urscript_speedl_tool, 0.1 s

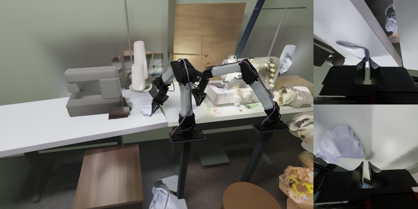R 298 742 1084, -30 95 -2, 76 25 59, 16. L -30 746 1002, -33 94 -1, 85 29 -44, 9. Camera 767, -1 57 82, 100 1 0

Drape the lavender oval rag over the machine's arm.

speedl(in_tool([0.088, -0.048, 0.015, 0.05, 0.02, -0.45]), a=5) # right
rq_move(170) # right
speedl(in_tool([0.000, 0.000, 0.000, 0.00, 0.00, 0.00]), a=5) # left
rq_move(255) # left
